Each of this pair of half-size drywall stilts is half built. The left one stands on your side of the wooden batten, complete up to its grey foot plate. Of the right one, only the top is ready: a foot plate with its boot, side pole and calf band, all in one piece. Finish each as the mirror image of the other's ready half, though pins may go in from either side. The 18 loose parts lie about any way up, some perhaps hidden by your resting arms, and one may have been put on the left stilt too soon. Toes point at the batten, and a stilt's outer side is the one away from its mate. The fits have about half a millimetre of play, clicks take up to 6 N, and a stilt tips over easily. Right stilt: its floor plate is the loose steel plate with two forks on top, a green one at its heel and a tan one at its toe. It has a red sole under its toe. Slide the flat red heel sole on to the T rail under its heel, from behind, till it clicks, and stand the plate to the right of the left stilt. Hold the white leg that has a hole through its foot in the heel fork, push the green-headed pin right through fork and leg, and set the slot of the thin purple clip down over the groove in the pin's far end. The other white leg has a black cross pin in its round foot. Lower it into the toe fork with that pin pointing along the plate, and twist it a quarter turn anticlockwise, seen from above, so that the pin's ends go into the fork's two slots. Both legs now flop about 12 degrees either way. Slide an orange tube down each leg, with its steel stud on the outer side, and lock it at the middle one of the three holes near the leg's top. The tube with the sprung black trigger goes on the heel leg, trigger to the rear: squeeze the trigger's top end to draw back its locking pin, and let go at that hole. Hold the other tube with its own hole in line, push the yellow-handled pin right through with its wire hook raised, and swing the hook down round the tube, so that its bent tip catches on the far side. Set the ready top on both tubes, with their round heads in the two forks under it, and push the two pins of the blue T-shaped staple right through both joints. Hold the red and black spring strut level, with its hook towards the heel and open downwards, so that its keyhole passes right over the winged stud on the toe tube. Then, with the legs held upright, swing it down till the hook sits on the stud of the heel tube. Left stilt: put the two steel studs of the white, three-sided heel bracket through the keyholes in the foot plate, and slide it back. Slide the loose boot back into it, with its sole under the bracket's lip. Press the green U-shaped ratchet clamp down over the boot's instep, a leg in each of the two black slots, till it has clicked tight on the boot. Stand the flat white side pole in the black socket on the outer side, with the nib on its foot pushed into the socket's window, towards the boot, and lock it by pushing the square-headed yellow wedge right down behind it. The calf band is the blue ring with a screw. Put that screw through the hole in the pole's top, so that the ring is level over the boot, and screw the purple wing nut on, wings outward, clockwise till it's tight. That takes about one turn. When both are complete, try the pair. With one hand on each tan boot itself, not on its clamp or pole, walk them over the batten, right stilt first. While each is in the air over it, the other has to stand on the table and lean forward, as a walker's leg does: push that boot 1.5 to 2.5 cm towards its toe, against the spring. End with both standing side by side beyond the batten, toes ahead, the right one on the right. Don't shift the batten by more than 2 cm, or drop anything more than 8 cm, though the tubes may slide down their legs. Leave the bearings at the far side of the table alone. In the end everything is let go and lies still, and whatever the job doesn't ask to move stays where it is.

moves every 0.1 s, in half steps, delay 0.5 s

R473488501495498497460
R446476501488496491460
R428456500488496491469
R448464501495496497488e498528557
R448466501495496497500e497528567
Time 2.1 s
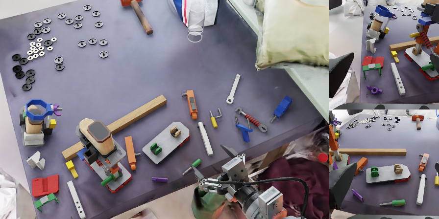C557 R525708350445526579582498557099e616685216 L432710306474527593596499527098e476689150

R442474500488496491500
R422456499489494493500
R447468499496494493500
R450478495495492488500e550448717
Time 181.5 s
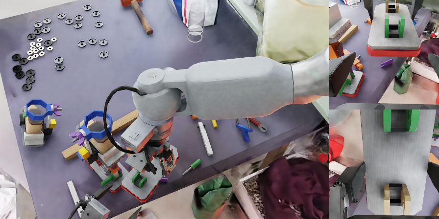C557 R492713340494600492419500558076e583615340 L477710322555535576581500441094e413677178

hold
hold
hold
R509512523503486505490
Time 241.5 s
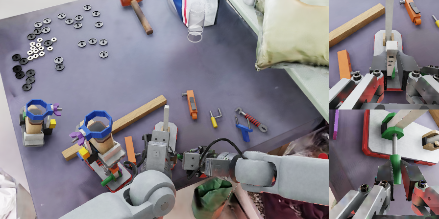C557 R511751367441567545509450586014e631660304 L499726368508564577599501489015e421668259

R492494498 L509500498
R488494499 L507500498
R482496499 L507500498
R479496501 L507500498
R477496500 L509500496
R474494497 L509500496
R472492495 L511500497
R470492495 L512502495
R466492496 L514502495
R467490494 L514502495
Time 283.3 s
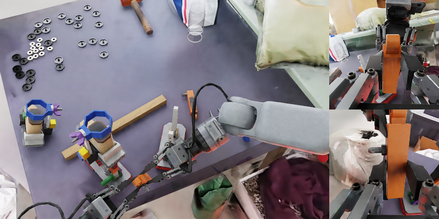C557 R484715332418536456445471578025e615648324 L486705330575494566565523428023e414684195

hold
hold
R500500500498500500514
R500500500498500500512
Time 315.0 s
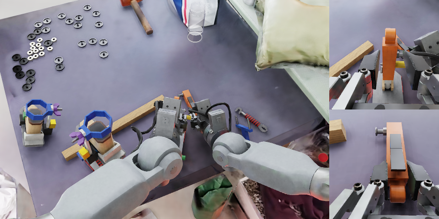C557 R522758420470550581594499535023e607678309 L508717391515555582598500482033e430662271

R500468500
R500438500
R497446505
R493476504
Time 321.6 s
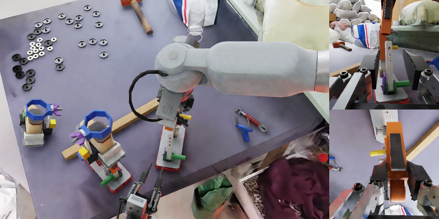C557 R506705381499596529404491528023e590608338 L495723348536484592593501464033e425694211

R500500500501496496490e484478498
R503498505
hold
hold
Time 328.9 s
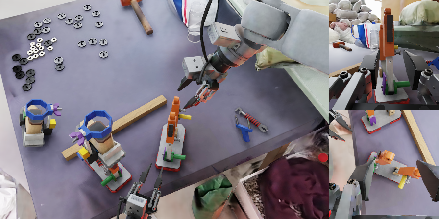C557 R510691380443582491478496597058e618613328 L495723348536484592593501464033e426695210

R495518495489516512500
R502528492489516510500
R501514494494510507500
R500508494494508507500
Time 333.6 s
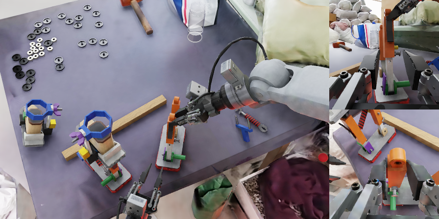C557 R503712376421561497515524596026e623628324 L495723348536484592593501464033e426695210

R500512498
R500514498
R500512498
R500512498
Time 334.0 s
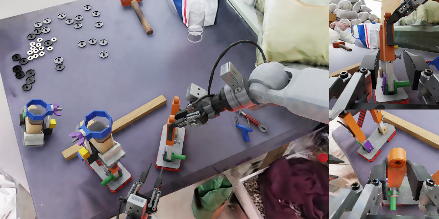C557 R503714376421561497515524596026e623628324 L495723348536484592593501464033e426695210

R500514498
R500512498
R500512498
R500514498
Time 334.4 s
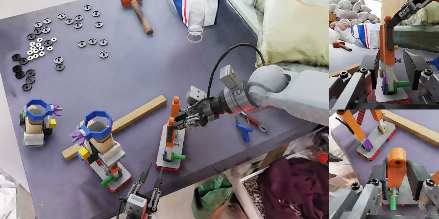C557 R503716375421561497515524596026e622629324 L495723348536484592593501464033e426695210

R500512498
R502506500
hold
hold
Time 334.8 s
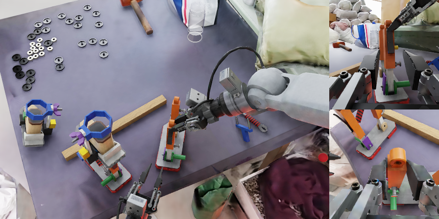C557 R502718375421561497515524596026e622630325 L495723348536484592593501464033e426695210

hold
R502502500500500498521
R500502500500500498521
R500500500500500500516
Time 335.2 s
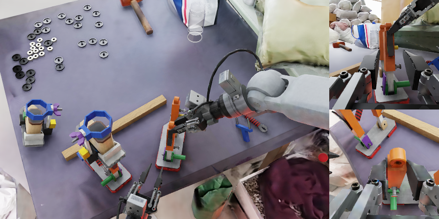C557 R502720374421561497515524596026e622630325 L495723348536484592593501464033e426695210

R500496502500500500505
hold
hold
hold
hold
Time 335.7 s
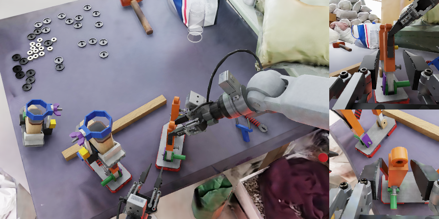C557 R503721374421562497515524596044e621630325 L495723348536484592593501464033e426695210

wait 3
R520482501
R543466501
R564480500506512501484
R568502492508524502484
R542512482502516500489
R535518476504516501500
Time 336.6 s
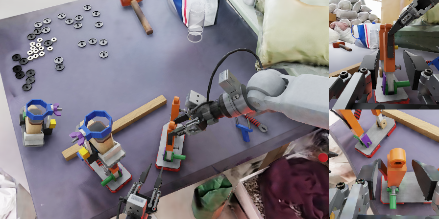C557 R503720374421562496515524596046e623630324 L495723348536484592593501464033e426695210

R550522484510526501500
R547524479504520499500
R542522473502520500500
R552522482508528502500
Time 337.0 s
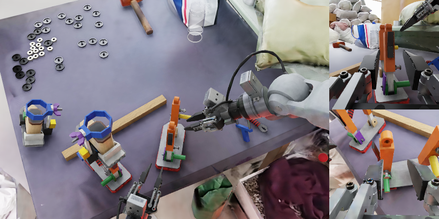C557 R515717375421561507524521595033e633627316 L495723348536484592593501464033e426695210

R547526477504520499500
R542526473504520501500
R552522482508528502500
R550528475502520499500
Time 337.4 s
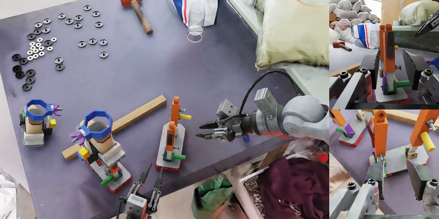C557 R524720373423560522539516591032e640626308 L495723348536484592593501464033e426695210

R543524478504520499500
R555524485510528501500
R545528476504520501500
R545528476502520500500
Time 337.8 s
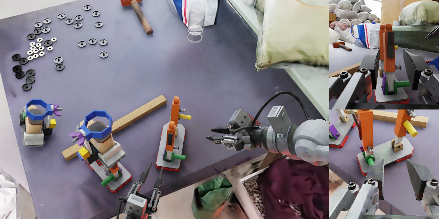C557 R534724372428557540555511583032e645624301 L495723348536484592593501464033e426695210

R557524486508530500500
R547528479504522499500
R542530482502520500500
R554530497508528500500
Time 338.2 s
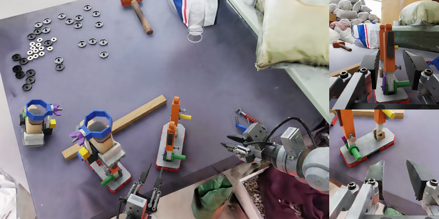C557 R543728370436555553567507574032e648623297 L495723348536484592593501464033e426695210

R544532490504520499500
R536536505502516500500e492526508
R542538531506520500500e488536514
R542540538506520500500
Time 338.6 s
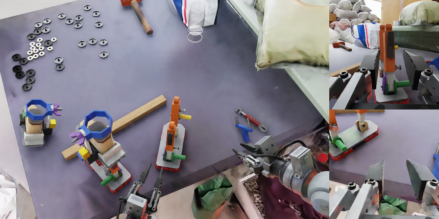C557 R554732368447552567580504560032e648624296 L495723348536484592593501464033e426695210

R523522522502510500500
R515518522500506498500
R510516527502506499500
R509516529502506500500
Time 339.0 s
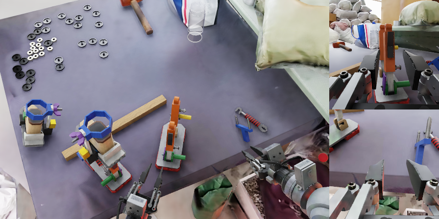C557 R561737368456549575587503549032e646627299 L495723348536484592593501464033e426695210

R510514525
R507512520502504500500
R506510516
R505510514e501516494
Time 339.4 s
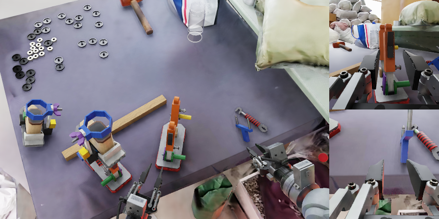C557 R567743374464547580591501541032e644632302 L495723348536484592593501464033e426695210

R507508514500502498500e502514492
R507506514
R503506513502502500500
R502506507
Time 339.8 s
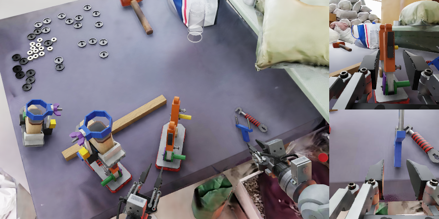C557 R568746379466546582592501538032e642635304 L495723348536484592593501464033e426695210

R502504500
hold
hold
R496518507498504500500
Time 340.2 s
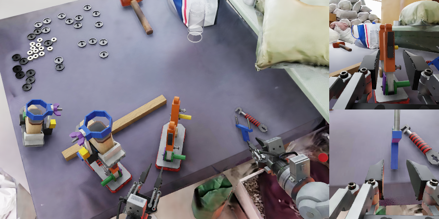C557 R569747382467546582593500537032e642637303 L495723348536484592593501464033e426695210

R493530513498506500500
R491524510
R497518514
R498514518
R494512517e497518495
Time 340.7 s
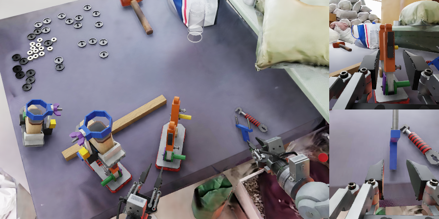C557 R569748382468546583593500536032e641638304 L495723348536484592593501464033e426695210

R497508514e502516490
R499506512
R497506512
R497508512
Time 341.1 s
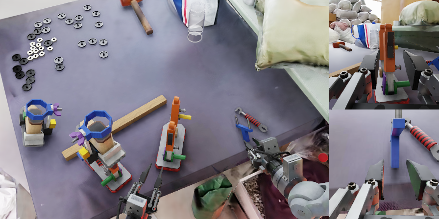C557 R568753385469547583594501534032e638642306 L495723348536484592593501464033e426695210

R495508511
R497506512
R498502508500502500469
R499500504500502500469e504504493
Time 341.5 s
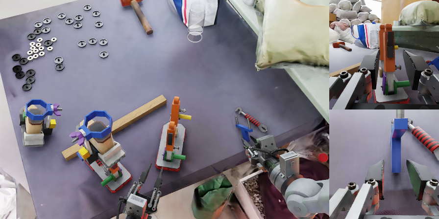C557 R567754388469546583594500534032e638645305 L495723348536484592593501464033e426695210

R498498501500500500480e504504493
R500500500500500500490
R500498500500500500490
R500500500500500500490
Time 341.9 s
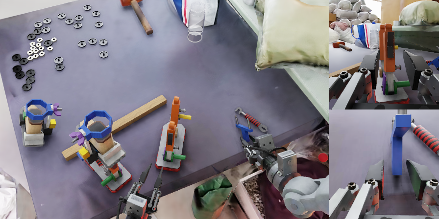C557 R566756389469547583594500534026e637646306 L495723348536484592593501464033e426695210

hold
hold
hold
hold
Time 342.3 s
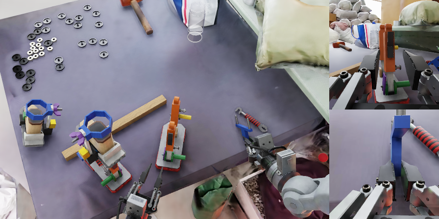C557 R566756390470547583594500534011e637647305 L495723348536484592593501464033e426695209

R499478498 L478500480496492499500
R497458495498498500490 L455500460492486500500
R492448498 L449502448490486499500
R472456480497494503490 L453494451490488499500e487484431
R453466459495488505490 L455494451490488499500e491482432
R445470449495484505490 L451494450490486499500
R467480469497490503490 L472494472494492499500
R469484467495492503490 L479490470496494501500
R459480459493488502490 L467490459495490503500
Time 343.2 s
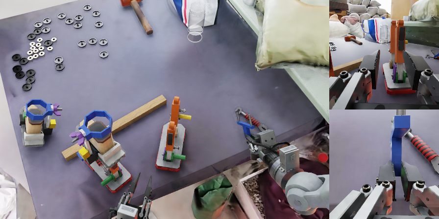C557 R565749388469548582594500535011e640642304 L486724340528489596596499472033e423692200

R445474447493484504490e512488485 L458492448493488504500e487468445
R464482464495490503490e510494486 L475490467496494501500e496480460
R465482466495492503490 L494474467500502506490
R457478458493488502490 L502464461504508516490
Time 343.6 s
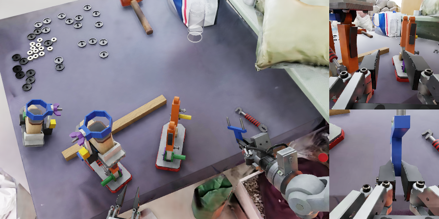C557 R557744381461550578591504542011e642638302 L478724332520495598598497480033e420688190

R445474447493484502490 L504460453504510517493
R463478468497490503490 L504472470501506511500
R463478468495490503490 L508470477503508511500
R457476458493488502490 L510466476507512514500
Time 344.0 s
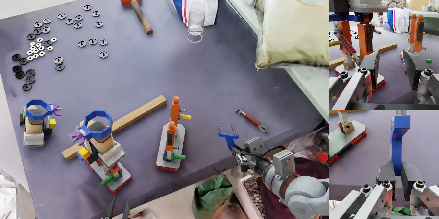C557 R549741373455552572587507549011e644636300 L472722324515499599599500485032e418683182

R444468451493486504490 L511464472506512518500
R463478468497490503490 L509474482503508511500
R462478470497490503490 L510478494504508509500
R454478462495486503490 L510480502506512516500
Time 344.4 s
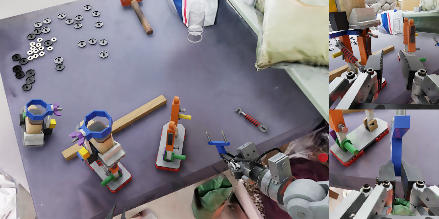C557 R541738364448555566582511556011e645634299 L473716317521499598597510479024e413675177

R441472454493484504490 L509476506508512518500
R462480472495490503490 L503482505505508512500e497494497
R457478475497488503490 L506488516503508511500
R444478467496482501490 L507492529504510516500
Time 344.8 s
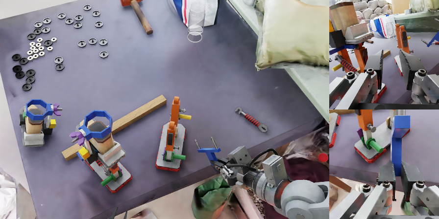C557 R533733356442556559577514562011e645633299 L475710313528498596594521473024e409670175

R433472462495480503490 L507488537508512518500
R454478476497488503490 L502494525505508514500
R454482480495486503490 L503496530505508514500
R442482475496480501490 L507498539504510516500
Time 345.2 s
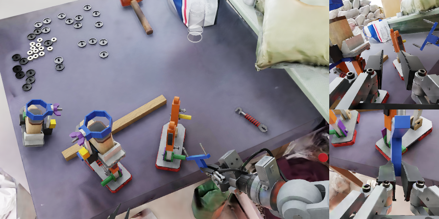C557 R525730349436558551571518568011e645633299 L477707314536498593589531467024e408668176

R432474475498478501490e484530513 L505496547506510518500
R454482484498486501490e490526506 L500498531505508514500
R454482484498488501490 L497498514
R444484477496482501490 L497502503
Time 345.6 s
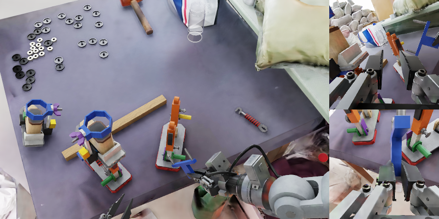C557 R514727342430559541562521575011e644635301 L479705320543498590583541462024e407670180

R432476475495478503490
R455482489498486501490
R463484491500490502490
R466488487498490500490
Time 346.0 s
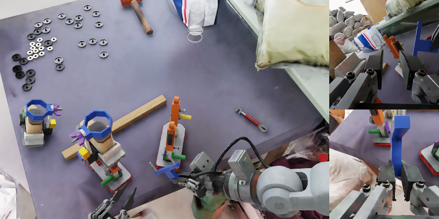C557 R504723337426560530552523582011e641639304 L480704326548500587576550458024e407672185

R466488489498490501490
R471488493500492502490
R479492495500494500490
R481492495500494500490
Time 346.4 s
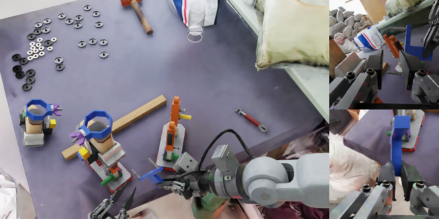C557 R494720333422560519542526587011e636643308 L480704326549500587575550458024e407672185

R484494496500494502490
R484494496
R486494498500496500490
R484494496498494500490
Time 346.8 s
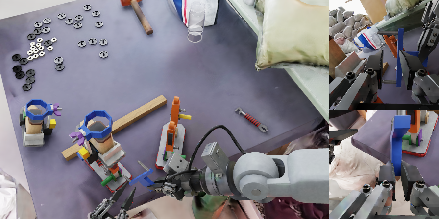C557 R488719330421560513536528589011e633646310 L480704327549500587575551458024e407672185

R490494499
R496496501
hold
hold
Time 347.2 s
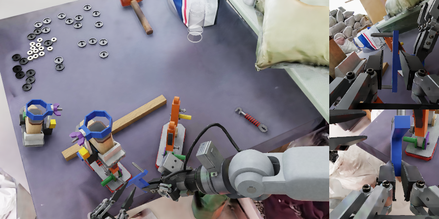C557 R485718328420560510533528590011e631647312 L480704327549500587575551458024e407672185

hold
L508500510499498498500
L514502518
L513502516
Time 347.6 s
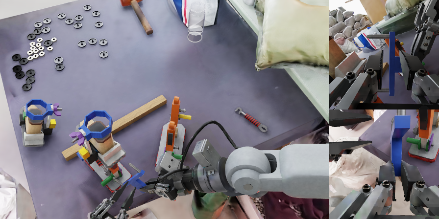C557 R483717328420560508531529591011e630648313 L480704327549500587575551458024e407673185

L507502514
L506502516
L507502514
L502504509
L502504509
L503502511
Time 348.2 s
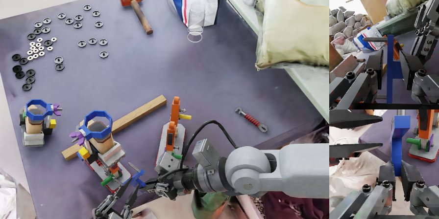C557 R483717328420560508531529591011e630647313 L482704329548500588576550458024e409675187

L505502512
L505502512
L502502507498500500477
L500502502498500500477
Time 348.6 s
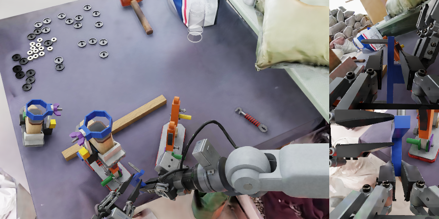C557 R483717328420560508531529591011e630647313 L483704332548500588576550458024e409677189

L498502500500500502486
L498502500500500502493
L498502500500500500493
L498502500500500500493
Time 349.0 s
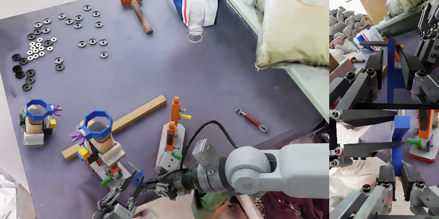C557 R483717328420560508531529591011e630647313 L485704334548500588576550458019e410678191

hold
hold
hold
hold
hold
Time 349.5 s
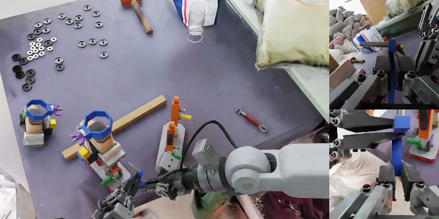C557 R483717328420560508531529591011e630647313 L485704334548500588576550458008e410678191

R500500500500500500514
R500500500500500500512
R500500500500500500510
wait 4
R517488498
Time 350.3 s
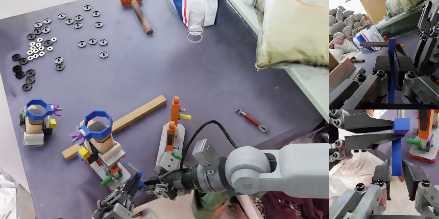C557 R483717328420560508531529591021e630647313 L484705334548500588576550458008e410678191

R534476496
R542468498
R540466496
R524480496
R507494498
hold
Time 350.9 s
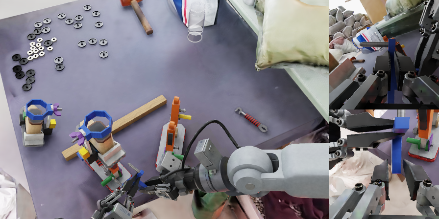C557 R485715328420560508531529591022e632646312 L484705334548500588576550458008e410678191

hold
hold
R528500511 L500502500490496498493
R554500524500502502500 L500504502480490497493
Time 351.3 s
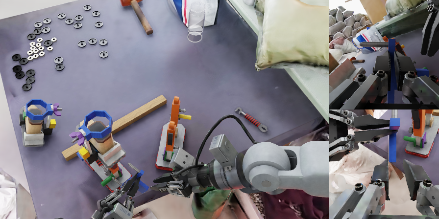C557 R491711328420560508531529591022e638639308 L484705334548500588576550458008e410678191

R565504535 L502498500479492495493
R546506522 L504492499487496495493
R521504507488508507500 L500498502481492495493
R503500497477514519500 L497502503471486493493
R501506494472518520500 L501492504469486492493
R501510490472518520500 L503490505467486492493
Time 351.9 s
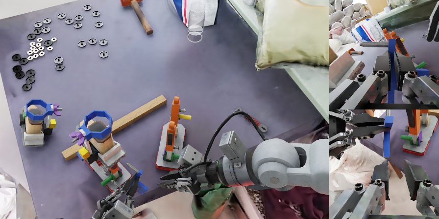C557 R497710330420559508531529591022e641636305 L484706334544508589579544457008e410678191

R497508487472518520500 L503490505469486490493
R497508487472518520500 L503490505469484490493
R495506486472516520500 L500494506467484492493
R495508486472516520500 L502490509469486492493
